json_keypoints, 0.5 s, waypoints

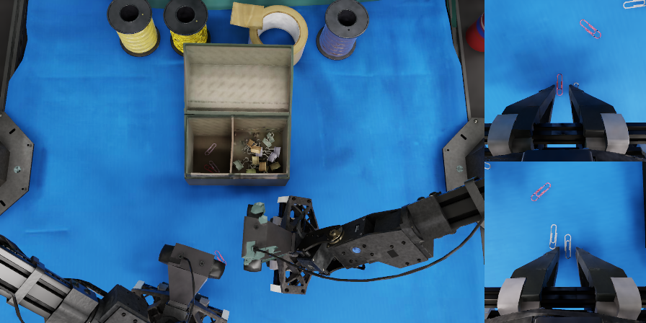R -129 -49 14, 5 45 -89, 100 -9 1, 16. L -214 88 20, 28 -7 -96, -31 -95 -2, 16. Camera -159 11 781, 23 -2 -97, 1 -100 2
{"right": {"points": [-134.5, -103.0, 121.4, -146.8, -47.4, 14.2, -110.5, -50.7, 14.5]}, "left": {"points": [-248.1, 97.3, 135.1, -219.9, 71.4, 20.0, -208.8, 105.5, 20.6]}}

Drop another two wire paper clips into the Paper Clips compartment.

{"right": {"points": [-133.5, -102.7, 120.6, -146.3, -46.8, 13.6, -109.7, -50.5, 13.6]}, "left": {"points": [-245.9, 98.8, 126.8, -217.4, 73.4, 11.6, -206.3, 108.0, 12.4]}}
